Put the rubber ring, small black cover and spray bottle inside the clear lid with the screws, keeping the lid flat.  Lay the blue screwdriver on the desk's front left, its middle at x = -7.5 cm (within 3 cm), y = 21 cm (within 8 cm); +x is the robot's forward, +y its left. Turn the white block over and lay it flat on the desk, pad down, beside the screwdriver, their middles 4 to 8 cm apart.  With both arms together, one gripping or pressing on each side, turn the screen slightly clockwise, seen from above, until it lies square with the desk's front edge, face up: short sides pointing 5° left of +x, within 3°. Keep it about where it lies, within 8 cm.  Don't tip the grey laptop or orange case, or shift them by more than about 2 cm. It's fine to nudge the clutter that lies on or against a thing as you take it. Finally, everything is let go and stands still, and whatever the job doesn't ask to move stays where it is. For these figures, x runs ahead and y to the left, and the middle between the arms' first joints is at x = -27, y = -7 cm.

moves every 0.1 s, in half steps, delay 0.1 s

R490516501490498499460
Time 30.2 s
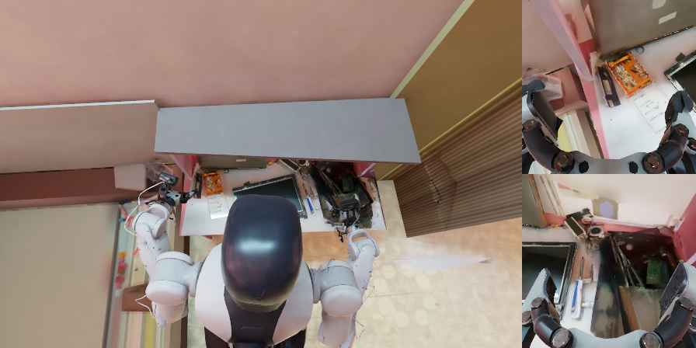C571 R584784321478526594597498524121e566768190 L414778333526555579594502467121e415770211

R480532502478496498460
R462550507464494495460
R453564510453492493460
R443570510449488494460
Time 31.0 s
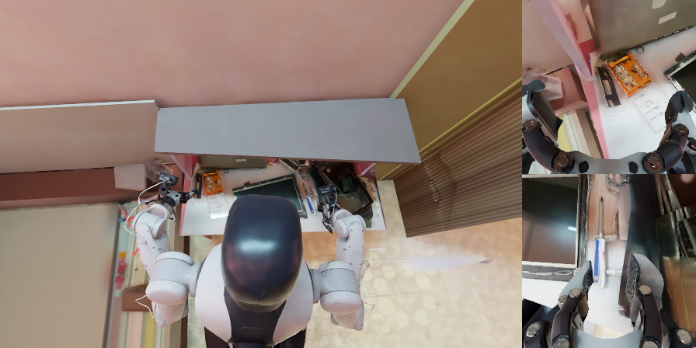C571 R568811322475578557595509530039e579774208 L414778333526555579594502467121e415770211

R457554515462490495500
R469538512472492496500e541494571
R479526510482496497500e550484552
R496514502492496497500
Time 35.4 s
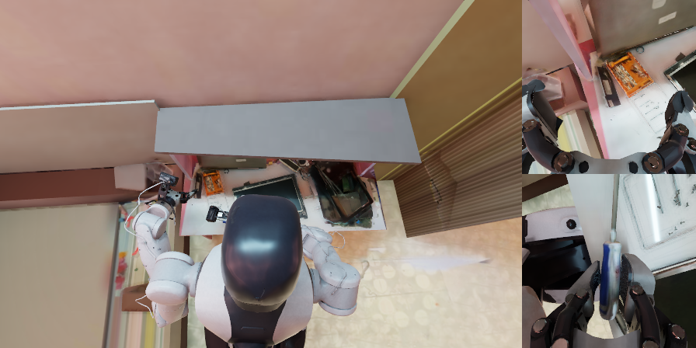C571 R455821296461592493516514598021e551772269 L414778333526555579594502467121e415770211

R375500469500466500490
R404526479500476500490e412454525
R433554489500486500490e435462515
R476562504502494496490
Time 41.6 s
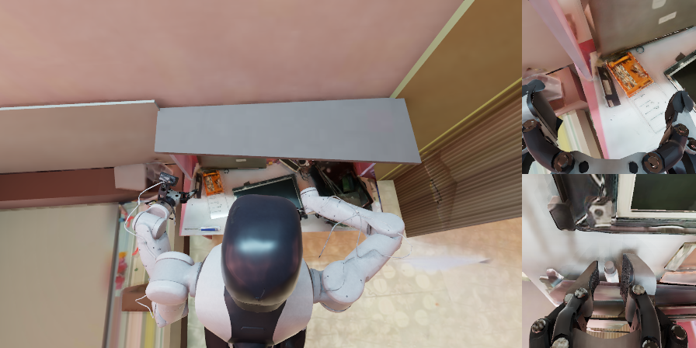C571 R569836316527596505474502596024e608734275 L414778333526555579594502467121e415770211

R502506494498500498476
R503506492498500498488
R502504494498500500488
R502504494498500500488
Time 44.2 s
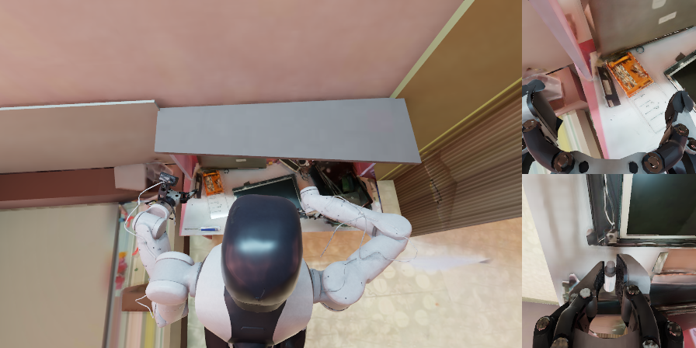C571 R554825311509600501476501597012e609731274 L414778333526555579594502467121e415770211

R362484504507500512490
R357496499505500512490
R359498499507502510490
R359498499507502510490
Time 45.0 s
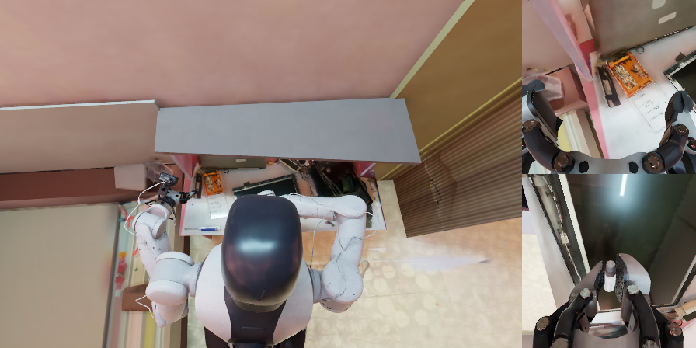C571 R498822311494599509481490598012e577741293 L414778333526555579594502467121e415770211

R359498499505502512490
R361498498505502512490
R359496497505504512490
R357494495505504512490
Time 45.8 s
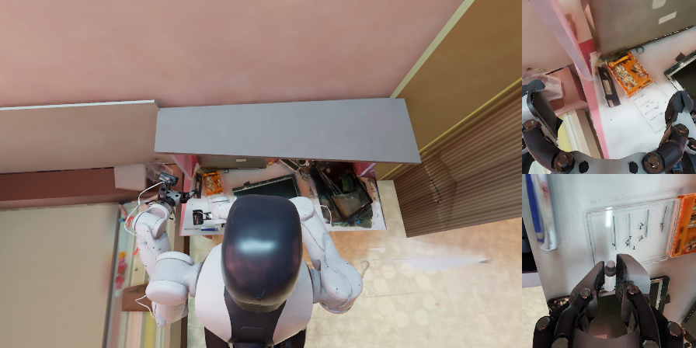C571 R445825310480597516488481597012e535746292 L414778333526555579594502467121e415770211

R482536497
R492528501
R492524499
R494514496
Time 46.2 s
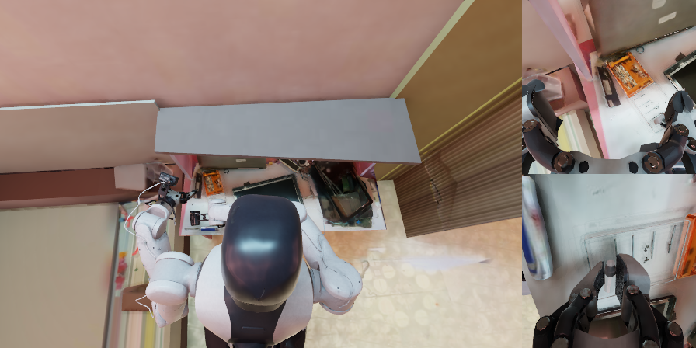C571 R441832310480597516488481597012e529749288 L414778333526555579594502467121e415770211

R500506496e497510492
Re502508494
hold
hold
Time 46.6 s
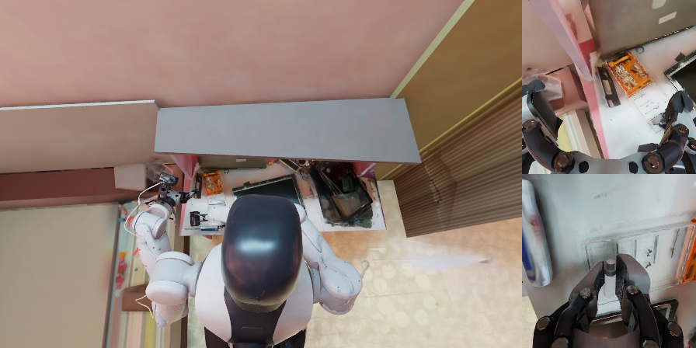C571 R441833310480597517488481597012e528750287 L414778333526555579594502467121e415770211

hold
R500498500500500500514
R500498500500500500510
R500498500500500500507
R498500502
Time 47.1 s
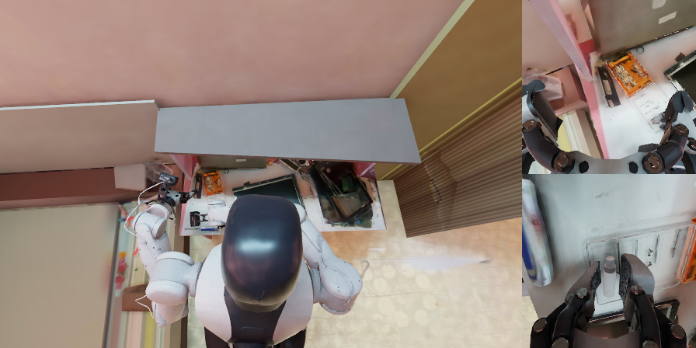C571 R441833309480597516488481597021e528750287 L414778333526555579594502467121e415770211

hold
hold
R498472498
R498446498
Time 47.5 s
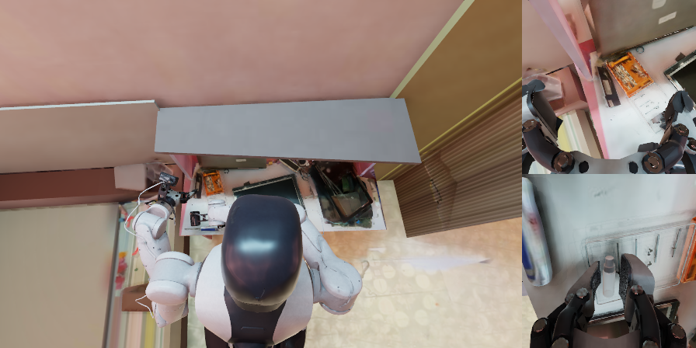C571 R441833309480597516488481598021e529750287 L414778333526555579594502467121e415770211

R535434515500506506537
R572436529503512510537
R612462544503518510525
R624480543503520514507
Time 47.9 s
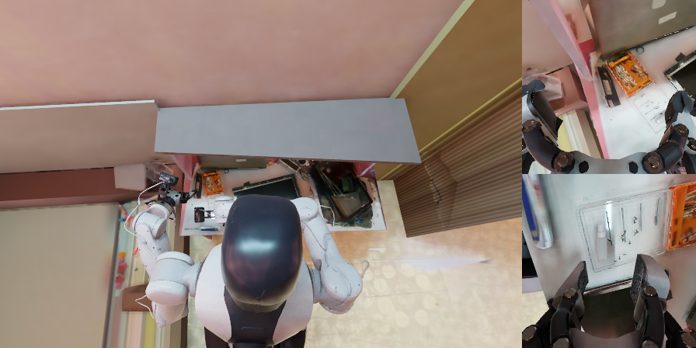C571 R451821312477596518495480598053e543748292 L414778333526555579594502467121e415770211

R634492544503522514500
R632492542501520514500
R632492542501520514500e639508459
R634492544503522514500e634506444
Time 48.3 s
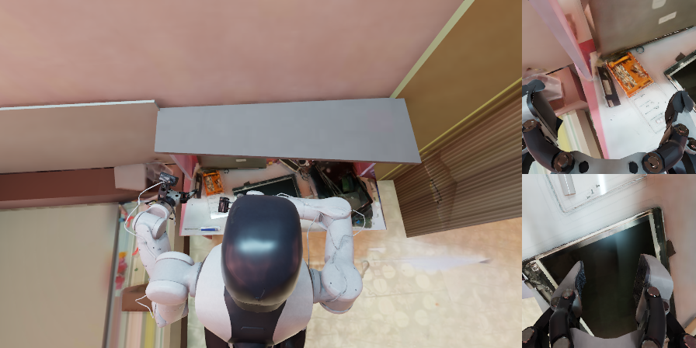C571 R477819321470593523511479597057e572748291 L414778333526555579594502467121e415770211

R631496540501524516500
R630496542501524516500
R628496553501524514500
R627498561501524514500
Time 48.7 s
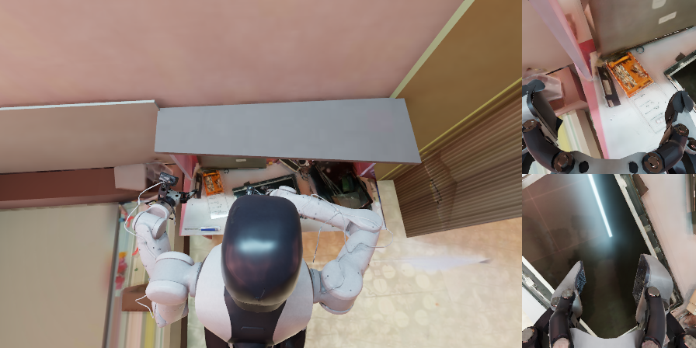C571 R503817330464588530529480594057e595747279 L414778333526555579594502467121e415770211

R620500575503524514500e558490443
R619504583503524514500e539496453
R607506592501524516500
R604508598501526514500
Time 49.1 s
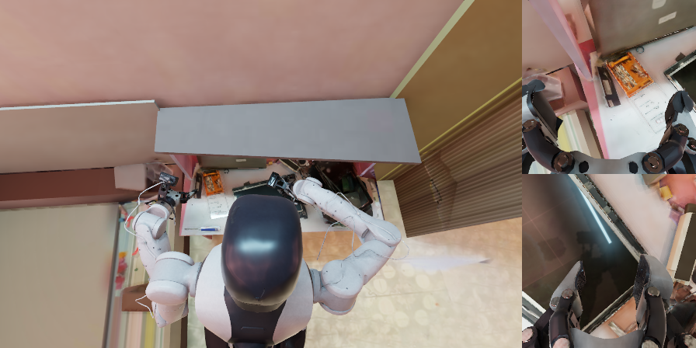C571 R526817345459583537545483588057e606744270 L414778333526555579594502467121e415770211

R585508596501522512500
R573506589501520510500
R549502568503514508500
R534500550502510506500e485512509
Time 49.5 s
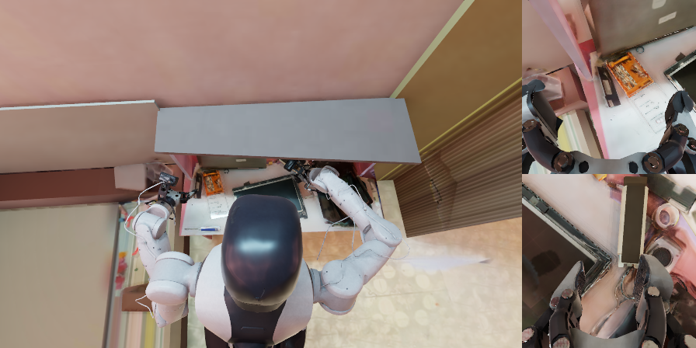C571 R542818363458579544559487580057e606744270 L414778333526555579594502467121e415770211

R514500525e490512503
R503502508
R500504498
hold
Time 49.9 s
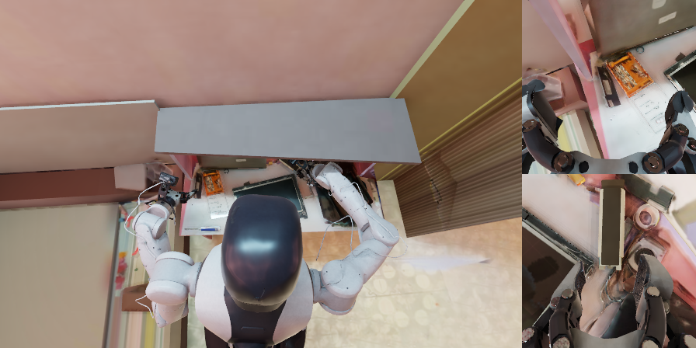C571 R545818368457578546562488578057e605745271 L414778333526555579594502467121e415770211

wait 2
R495516508
R487530517500502500500
R479536518
R479540516498502500500
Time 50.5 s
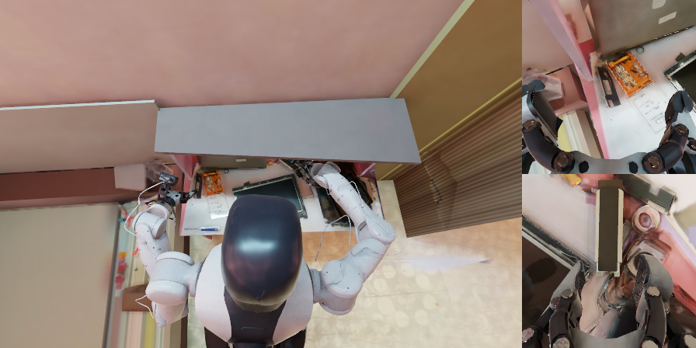C571 R544822370458578546562488577057e602747273 L414778333526555579594502467121e415770211

R485536511
R488532507
R494530504
R492530503
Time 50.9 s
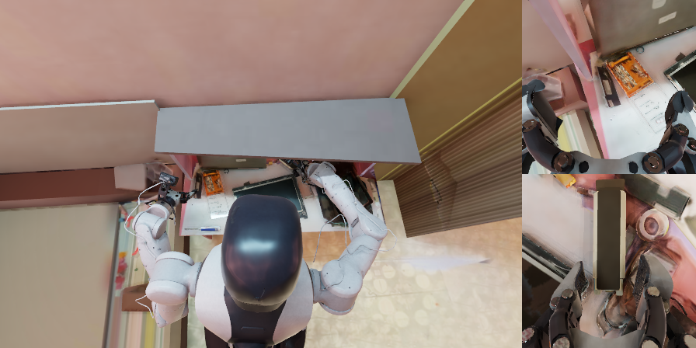C571 R541828373458578546563488577057e597749276 L414778333526555579594502467121e415770211

R494518500500500500460
R496506498500500500460
R500500500500500500460
R500500498500500500460
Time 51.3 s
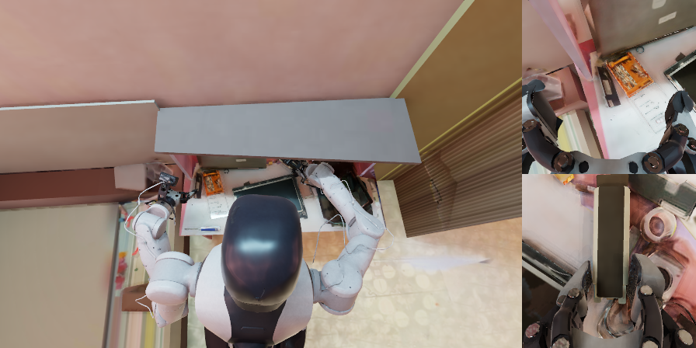C571 R541831373458578546563488577041e595751277 L414778333526555579594502467121e415770211

R500500498500500500460
R500502500500500500460
R500502500
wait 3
R510478495500508500490
R517454493500514500490
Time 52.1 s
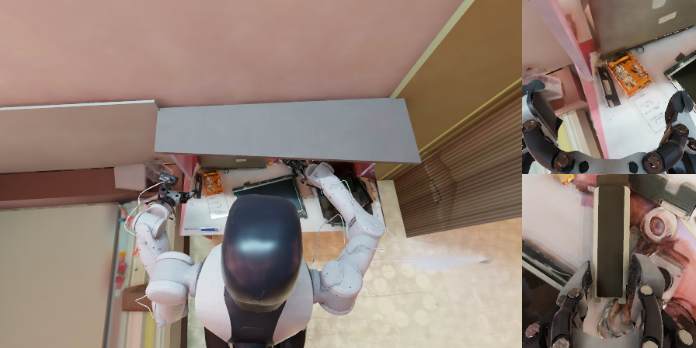C571 R541831373459578547564488576041e596750276 L414778333526555579594502467121e415770211

R502430476497522518490
R481420459493528537490
R456440447488522549490 L516504503495504490460
R440460446488518555490 L533508506488508479460
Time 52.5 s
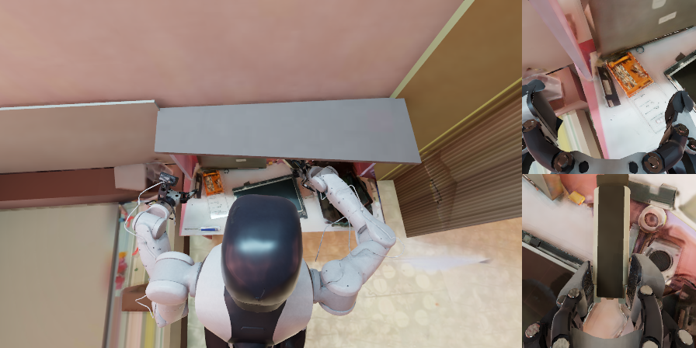C571 R539818367454573550577505564041e604749268 L415779333528555579594500467115e414770212

R434470445488518557490 L555514512481512465460
R436470445486518557490e504534444 L571516517477516456477
R438470445486518557490e500538442 L580518518474518452489
R436470445488518557490 L582520518474518452500e462500551
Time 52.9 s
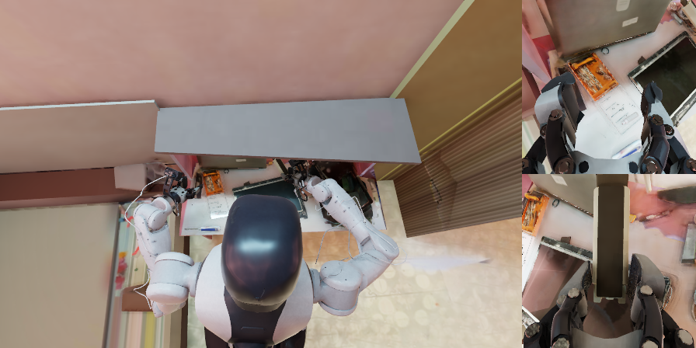C571 R525810356434554552575543551041e606754258 L428781334551555566586469460068e410771219

R434470443486518557490 L584522518474518450500e460496549
R436470445486518559490 L581526516472518450500
R432468445486518559490 L581524516472518450500
R432472443486518557490 L584520518472518448500e491502561
